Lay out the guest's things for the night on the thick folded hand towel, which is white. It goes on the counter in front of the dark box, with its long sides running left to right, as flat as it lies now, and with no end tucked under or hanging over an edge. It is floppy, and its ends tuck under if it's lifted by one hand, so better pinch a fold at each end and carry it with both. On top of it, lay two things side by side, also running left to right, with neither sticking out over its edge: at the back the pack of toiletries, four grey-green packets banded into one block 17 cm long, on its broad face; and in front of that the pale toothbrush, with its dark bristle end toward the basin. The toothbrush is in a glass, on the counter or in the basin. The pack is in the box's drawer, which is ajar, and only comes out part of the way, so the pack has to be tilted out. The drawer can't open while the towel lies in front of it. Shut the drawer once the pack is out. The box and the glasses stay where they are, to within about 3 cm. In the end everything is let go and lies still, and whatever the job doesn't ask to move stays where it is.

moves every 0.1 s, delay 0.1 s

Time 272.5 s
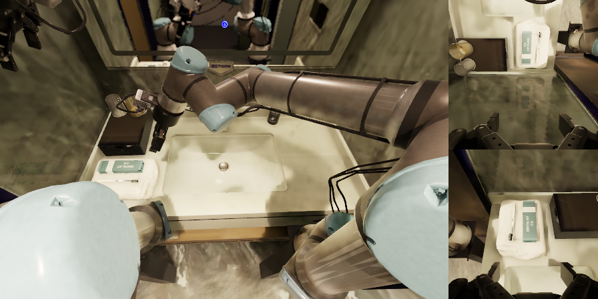C553 R445625353453588499496500600087 L390559356463593499504500400088

hold
hold
hold
hold
hold
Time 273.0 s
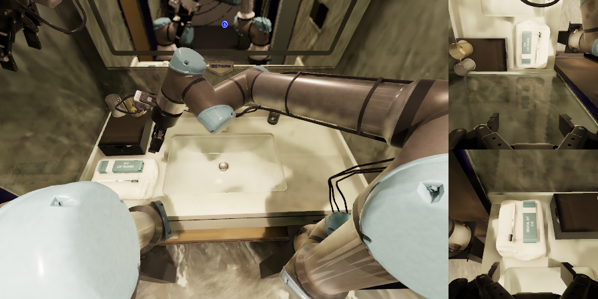C553 R444626353453588499496500600087 L390559356463593499504500400088

hold
hold
hold
hold
hold
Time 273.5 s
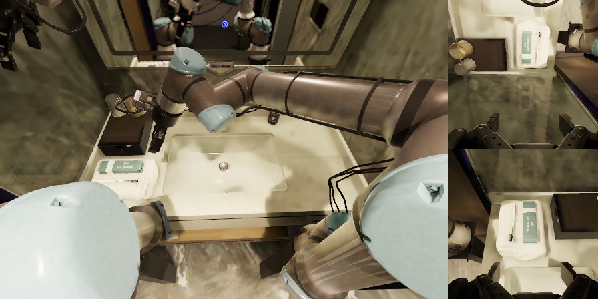C553 R444626353453588498496500600087 L390559356463593499504500400088

hold
hold
hold
hold
hold
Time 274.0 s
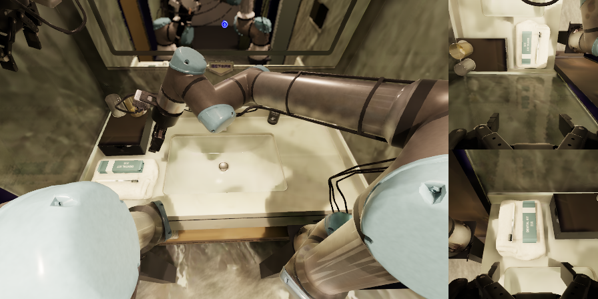C553 R444626353453588499496500600087 L390559356463593499504500400088

done
